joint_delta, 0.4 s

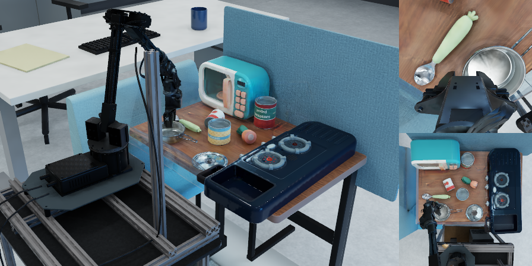R joints 25 18 26 1 42 70, 278 131 34, 1 0 -100, -71 -70 -1, 33. Camera -464 -926 693, 55 68 -48, 78 -63 0

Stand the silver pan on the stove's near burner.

R496520499501483504498
